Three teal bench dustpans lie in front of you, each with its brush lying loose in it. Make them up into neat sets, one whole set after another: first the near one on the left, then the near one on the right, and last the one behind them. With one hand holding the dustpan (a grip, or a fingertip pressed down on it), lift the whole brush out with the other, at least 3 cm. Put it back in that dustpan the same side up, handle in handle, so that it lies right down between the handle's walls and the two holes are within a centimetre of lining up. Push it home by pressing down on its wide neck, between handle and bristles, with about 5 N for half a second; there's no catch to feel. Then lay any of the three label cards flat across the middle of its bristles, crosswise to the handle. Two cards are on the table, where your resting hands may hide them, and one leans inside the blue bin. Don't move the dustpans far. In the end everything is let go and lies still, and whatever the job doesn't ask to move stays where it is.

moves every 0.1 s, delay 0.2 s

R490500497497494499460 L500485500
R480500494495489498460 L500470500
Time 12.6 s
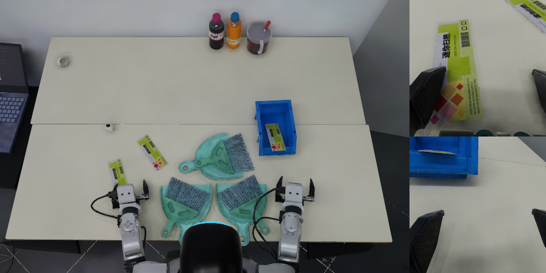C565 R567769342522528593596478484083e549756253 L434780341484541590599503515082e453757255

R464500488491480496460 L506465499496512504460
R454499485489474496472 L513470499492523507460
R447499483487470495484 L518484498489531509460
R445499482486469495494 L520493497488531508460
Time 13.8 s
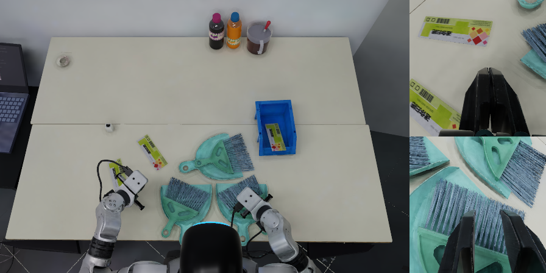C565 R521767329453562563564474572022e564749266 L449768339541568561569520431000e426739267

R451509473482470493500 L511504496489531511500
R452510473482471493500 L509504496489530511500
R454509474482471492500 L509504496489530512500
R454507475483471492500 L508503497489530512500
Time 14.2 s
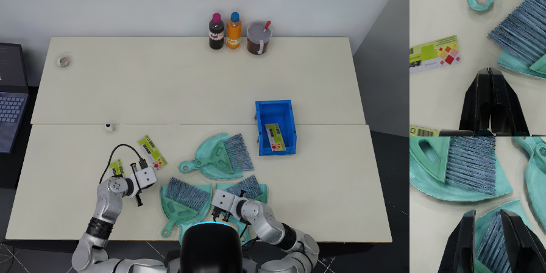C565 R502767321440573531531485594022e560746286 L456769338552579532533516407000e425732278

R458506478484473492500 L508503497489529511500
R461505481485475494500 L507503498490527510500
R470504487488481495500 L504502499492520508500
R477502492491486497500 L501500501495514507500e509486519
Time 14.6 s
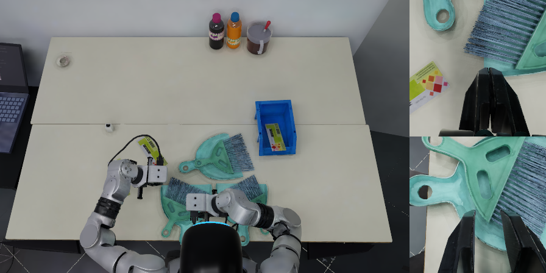C565 R486768313441581496495501600022e549739301 L462770337548587502493506400000e429729290

R488500497495493498500 L498498502498506504500e503487511
R495498501 L498497502
R498497502 L499497503
R498496503 L498494506
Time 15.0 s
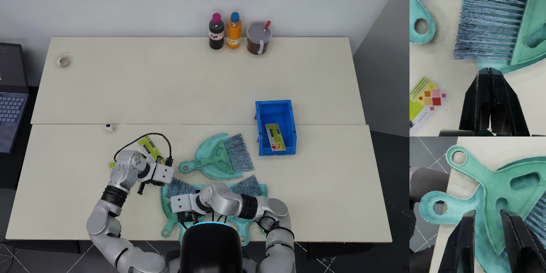C565 R479770310447582479479511597022e541735305 L463771336539591488475498403000e432726296

R498495504 L498494507
R498495504 L498493507501498499500
R498496503 L499493506
R498497502 L500495504
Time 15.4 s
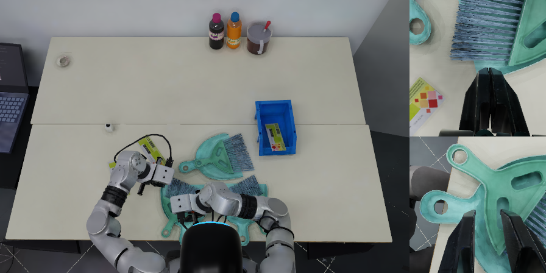C565 R479770310447582479478511597022e541735306 L462771336539591488475498403000e432726296

R499498501 L501498502
L501499501
hold
hold
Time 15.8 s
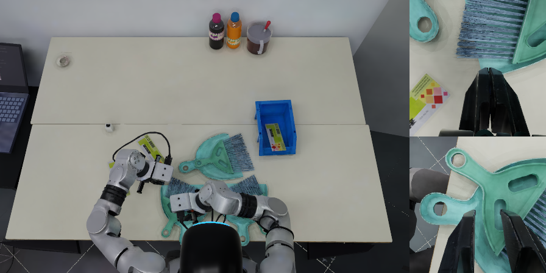C565 R478769310447582479479511597022e541735306 L462770337540591489477499403000e432726296

hold
R498510500 L500509500
R497520499 L499518500
R497524498 L497526499
R499521500 L495529497
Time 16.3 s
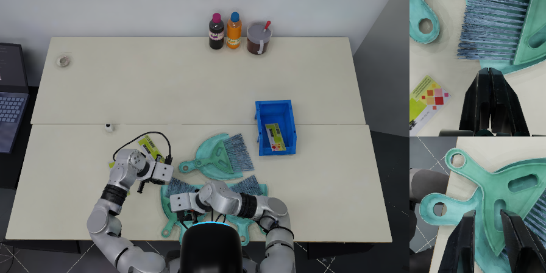C565 R478770310446582478479512597022e541735305 L463771337541590489476499403000e433726297

R499512500 L496524497e501502500
R500506500 L497519498e500499500
R500503499 L498512497
R500503499 L498507497
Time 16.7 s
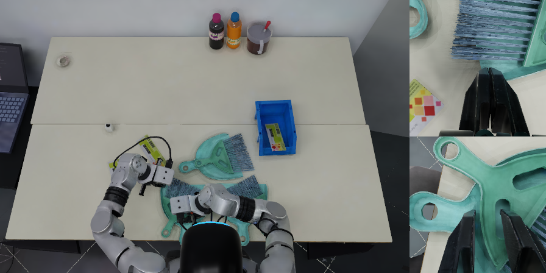C565 R477776310446582479479512597022e541738304 L462779337541591490476500403000e434729297

R501503499500500500478 L498503498
R501502499500500500478 L498503498
R500502499500499500487 L498503498
R501502499500500500487 L498503498
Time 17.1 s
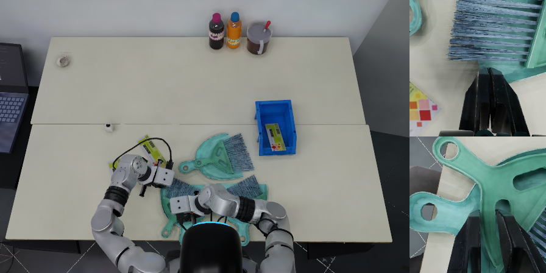C565 R477776310446582479479512597014e541738304 L462780337541591489476499403000e434728297

R501502500500500499487 L498503498
R500497499 L498503498
R501493499 L498502498
R501478499 L498502499
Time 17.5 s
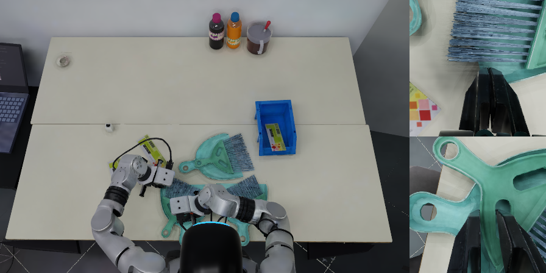C565 R477776310446582479479511597014e541738304 L462780337541591489476499403000e434728297

R500464500 L498502498
R499458500 L498502498
R499461499 L499502499
R500476498 L498502499
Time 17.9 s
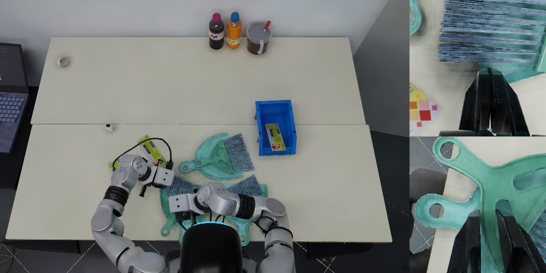C565 R477769310447583480479510597014e540735306 L462780337541591489476500403000e434728297

R499487499 L498502499e498495500
R499495499 L500502499e498495500
R499496500 L499502498
R499496500 L500502498
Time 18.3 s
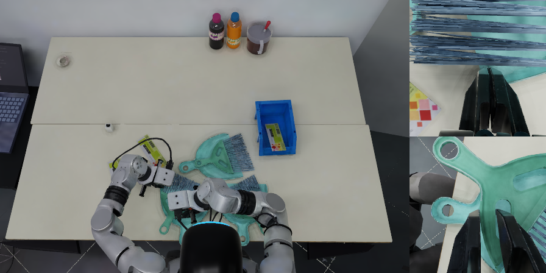C565 R478762310447582479480511597014e539731308 L462780337540591489475499403000e434728297

R499496500 L500502498
R499497500 L499502498
R499498500 L499502499
L499502499
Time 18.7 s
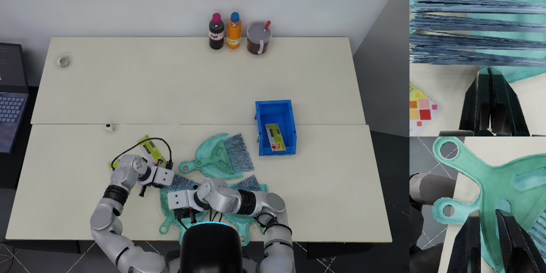C565 R477762310447582479480511597014e539731308 L462780337541591489476500403000e434727297

L499502498
L500502498
L500502499
L499495499
L499488498
L493472500
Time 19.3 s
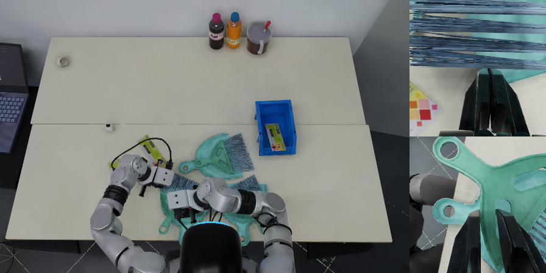C565 R477761310447582479479511597014e539731308 L462780337541591489476500403000e433726297

L489458505
R504503499500493501490 L486454513503490497500
R509507499501487501490 L486459517504479497500
R514511499501481500490 L491473519503470497540
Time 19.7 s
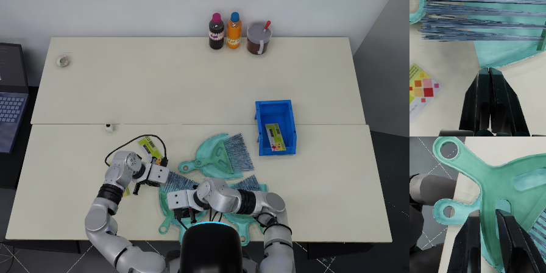C565 R477761310447582479478511597014e539731308 L457772337539592489478497402000e431723296

R515513498502478499490 L497484521504467497540e493486494
R516514499502476500490 L500493520504465497540e496491496
R516515499502476500490 L499498518502464498534
R514522500502482500490 L501502517502464497521
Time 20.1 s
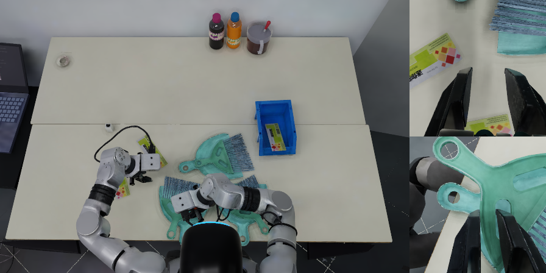C565 R481764309452581467458511590014e543729309 L453765343541591505513500401036e428718294

R510528501502487500490 L499501519503464498508
R507526502501494499490 L500500518503464498500
R504521502 L500500519503464498500
R502512500 L499500518503464498500
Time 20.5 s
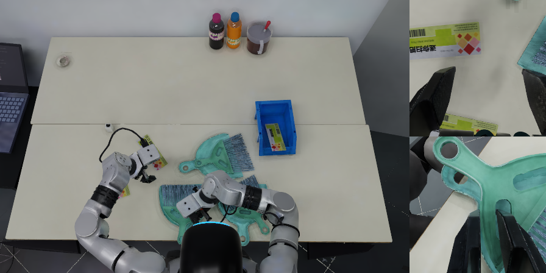C565 R485771308458582460440509580014e545730308 L452767348535591524553502415063e428718294

R502507500 L498499518503464498500
R502504501501500500514 L496498518503464498500
R502503501500500500505e502496502 L495499517503463498500
R502495501e503491504 L493499517503463499500
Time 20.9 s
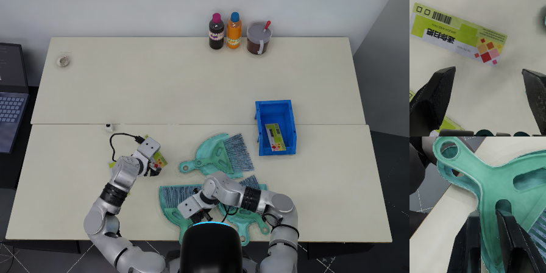C565 R485774308460582459439509578014e545731307 L452769353522590538584503445063e433724297

R502487500 L492499516503463499500
R493489507499501500481 L491499516502463499500
R484495515500501500481 L496498517503463497500
R481500521500501500493 L496498518504463498500
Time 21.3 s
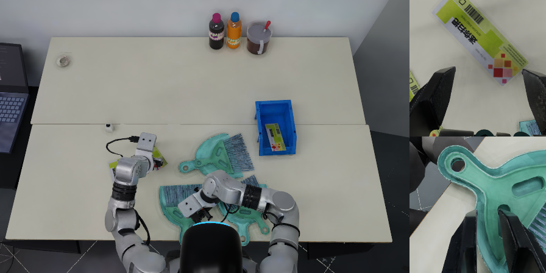C565 R486772309460582460438509578013e544728308 L451771358502589546599504487063e443733301

R484502520 L492499518504463499500
R493506515 L490498518504464501500e520498508
R498509509 L491498517503466501500e516494508
R501511504 L497497514504474500500
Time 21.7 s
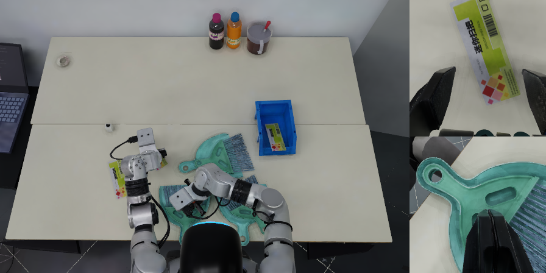C565 R479772314460582459438509578000e538727310 L451773363485589544596501529063e454736305

R501512501 L502496512503482500500
R501512501 L498494509503490501500
R501512501 L500492507503496501500
R501509501 L501492506503500502500
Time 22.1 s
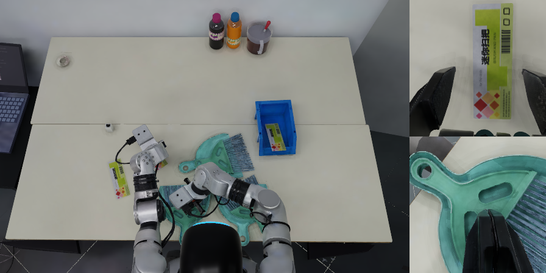C565 R479775315460582459439510578000e536728309 L449775366474589538583500556063e458735307

R501506501 L502491506504500502500
R501503501 L502492506503501502500
R502503501 L502491506503501501500
R502503501 L501494504
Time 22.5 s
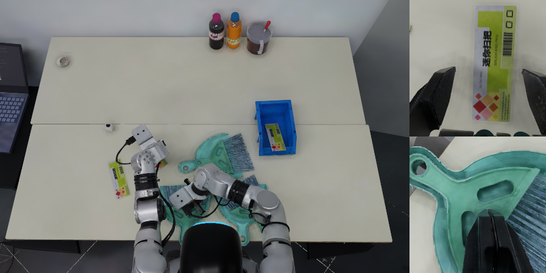C565 R479777315460582459438509578000e536729309 L449775366473588538581500558063e459734307

R502503501 L501496503
R502503501 L500497502
R501503501 L500497502
R502503501
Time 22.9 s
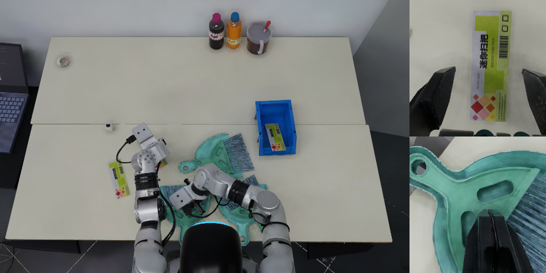C565 R479777315460582459438509578000e536729309 L449774367472588539582500558063e459734307

R502503501
R501503500
R501503500
R501502501
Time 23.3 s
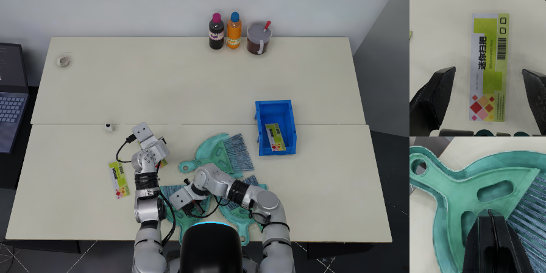C565 R479777315460582459438509578000e536729309 L449773367472587540582500558063e459734308

R502503501
R502503501
R501503501
R501503501
R502503500 L501512501
R501502500 L501524502
R501502501 L500527501
R502503500 L499525498
R502503500 L499515498
R501503501 L499509498
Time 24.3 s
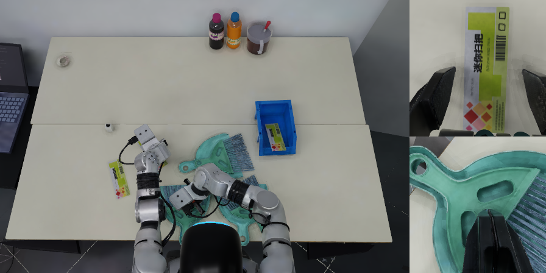C565 R479777315460582459438509578000e536729309 L450779368473587540582499557063e459734307

R501502501 L500504498500500500470
R502503501 L501503498500500500470
R501502500 L502503498500500500482
R501502500 L502503498499500500490
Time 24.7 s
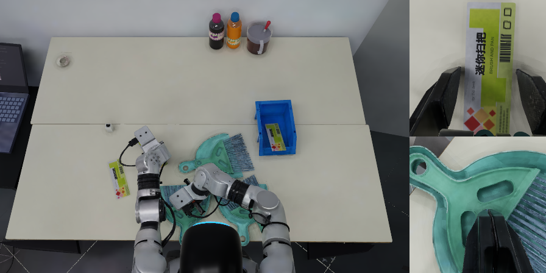C565 R479777315460582459438509578000e536729309 L449781368472587540581500558048e459735307

R502503501 L501503498499500500490
R501502501 L501503498499500500490
R501502500 L501503498
R502503500 L501503498
R501496501 L501497498
R501488500 L501491499
R502483500 L503482496500506500490
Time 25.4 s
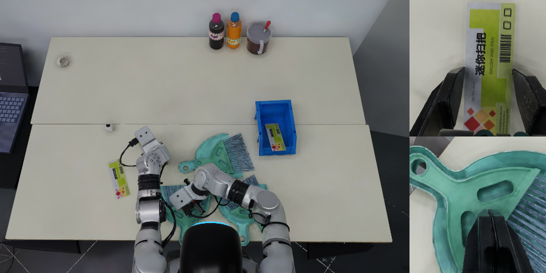C565 R479777315460582459438509578000e536729309 L449781368471587541581500558044e459735307

R500479500 L505474495501511499490
R509483497500492502533 L511476490502523499490
R519489495502485502533 L514483486502530499490
R533492492505475502524e523486503 L516489482502535500490
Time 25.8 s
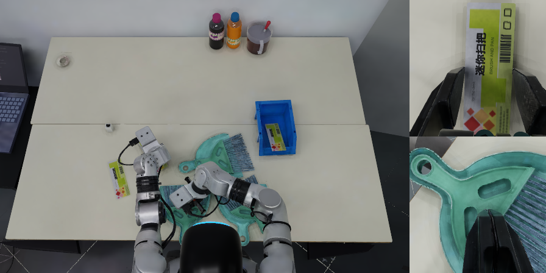C565 R480773316461583460439509578004e538727310 L451777365475588541587501550044e458737305

R541494489507468502506e526484502 L519490483503537500490
R547494488507465501500 L521491481502538500490
R545494485505463502500 L522492480502538499490
R546494488507463502500 L524494479501538499490
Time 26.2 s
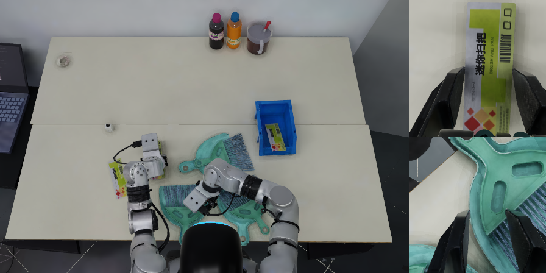C565 R492771314472586457420504560032e545723311 L455775358493587548599501513044e452740301

R547494490508463502500e523483497 L525496478500538498490
R548495490508464502500e523480496 L524496478500537498490
R549495488507464501500 L522497479501536499490
R548496487506464502500 L521498479501536499490e473470491
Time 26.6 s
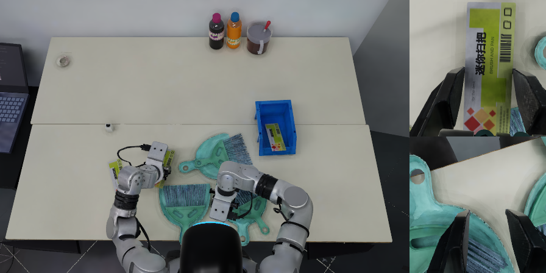C565 R509770311490589456402500522032e554719309 L461773351515588546595500468044e440736297

R548495490507464502500 L521496480501536499490e479471493
R545496491507466501500e518483491 L520495480502536498490
R541497492506468501500e516482491 L521496480502536498490
R532498493504475500500 L517494482503536499490
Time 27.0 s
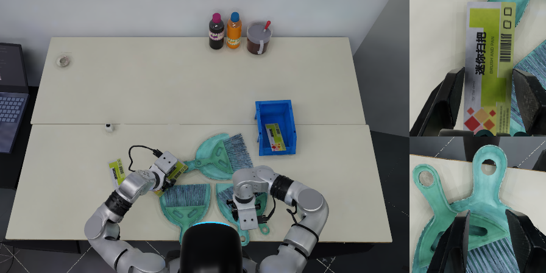C565 R526768307506593463402499481032e561714306 L468774342534588533572498431044e430727294

R525499493502481500500 L517492484503536499490
R513498496501490500500 L514493485503533499490
R506499498500495501500 L513493486504531499490
Re498488502 L509493491504524499490
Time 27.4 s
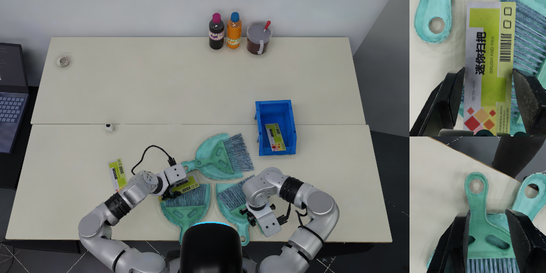C565 R537768305516595472411501455032e565710304 L474774333546587514536496407044e428722293

Re497487502 L507493496504518499490
R503500500 L503493502504509499490
R503501497 L500493506504503499490
L499493508504500499490
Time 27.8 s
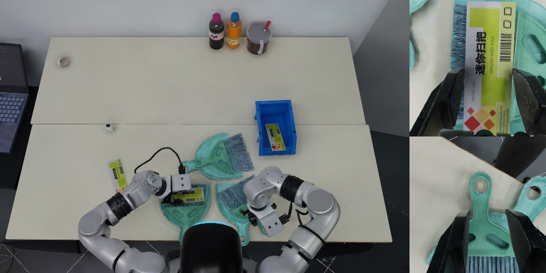C565 R537767305516595473413501451032e565707304 L478773328549587500508496400044e428721294

R499498501 L499493509504499499490
L498493509503498500490
L498493509503498500490
L499494508503498499490
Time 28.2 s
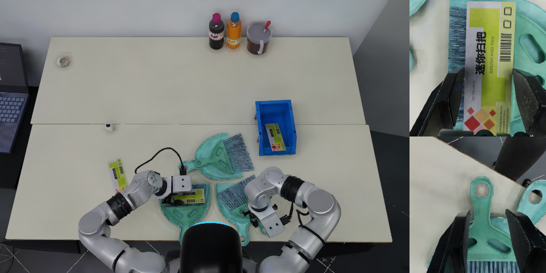C565 R538767305516595472412501452032e565707304 L478773328550587499505496400044e428721294

L500496506
L500498503
L499500501
hold
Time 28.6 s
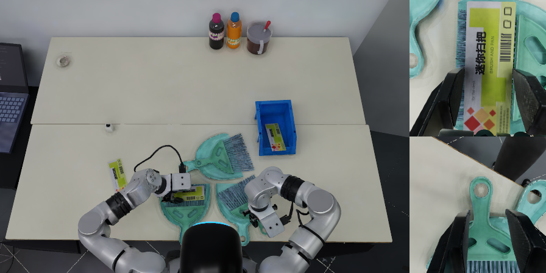C565 R538767305516595472412500452032e565706304 L478772329550586502506499400044e428720294

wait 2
L503507501499501500490
L506514503497502499490
L506517501497502500490
L502516499
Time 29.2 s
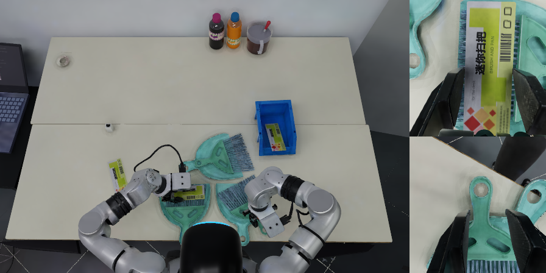C565 R538767305516595472412500452032e565706304 L479773330551586502506499400044e429721294

L500510498
L501506499
L501502499500501500514
L501502498500501500512
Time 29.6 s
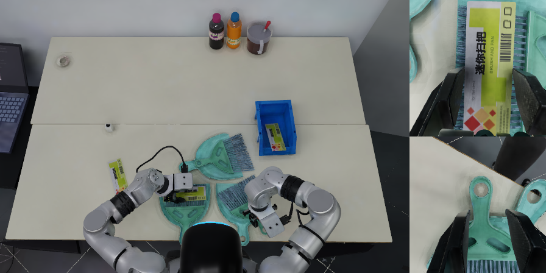C565 R538767305516595472412500452032e565706304 L479777331551586500505497400044e430723295

L501501498499501500508
L501501498
L501501498
hold
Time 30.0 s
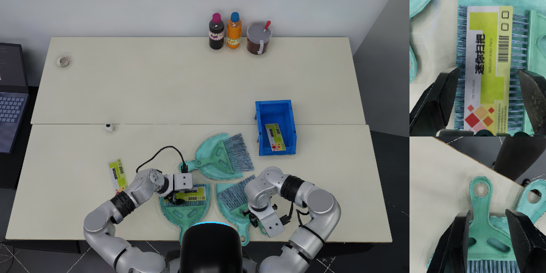C565 R538767305516595472412500452032e565706304 L479777331551586500505497400055e430724295

L501494500
L501489500
L501480500
L500473500
